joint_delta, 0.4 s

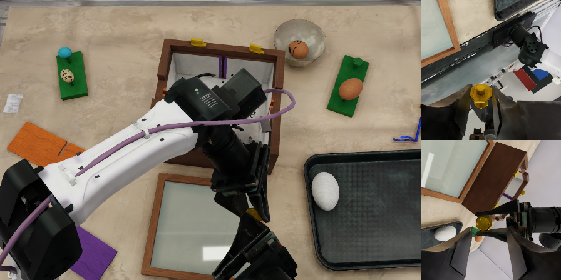R joints 94 64 53 -47 41 -51, 123 -64 205, 63 43 -65, 46 47 75, 52. L joints -49 115 102 -67 38 -43, 165 -73 174, -38 -51 -77, -4 -83 56, 30. Camera 0 2 855, 40 0 -92, -1 -100 0

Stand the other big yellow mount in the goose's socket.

R475509470538484480501 L500500500500500500489
